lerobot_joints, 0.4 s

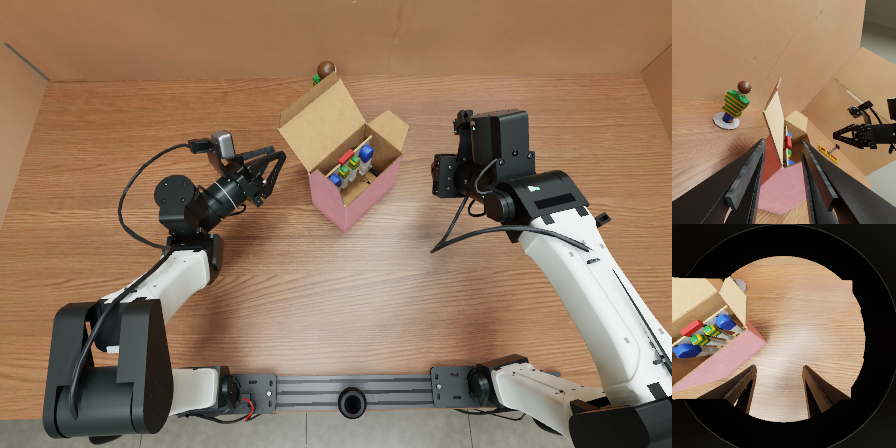R joints 13 82 70 -41 2 10, 370 -178 204, 61 8 -79, 5 -100 -7, 52. L joints 2 92 35 56 47 -35, 400 133 215, 69 -72 0, -59 -56 58, 39. Camera 55 32 784, 35 -1 -94, -3 -100 0
{"right_j1.pos": 12.6, "right_j2.pos": 81.5, "right_j3.pos": 69.5, "right_j4.pos": -40.9, "right_j5.pos": 2.5, "right_j6.pos": 9.7, "right_grip.pos": 56, "left_j1.pos": 1.8, "left_j2.pos": 91.8, "left_j3.pos": 34.6, "left_j4.pos": 56.1, "left_j5.pos": 47.3, "left_j6.pos": -34.6, "left_grip.pos": 42}

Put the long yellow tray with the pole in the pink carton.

{"right_j1.pos": 5.4, "right_j2.pos": 77.8, "right_j3.pos": 67.2, "right_j4.pos": -44.0, "right_j5.pos": 6.1, "right_j6.pos": 15.7, "right_grip.pos": 55, "left_j1.pos": 1.8, "left_j2.pos": 91.8, "left_j3.pos": 34.6, "left_j4.pos": 56.1, "left_j5.pos": 47.3, "left_j6.pos": -34.6, "left_grip.pos": 43}
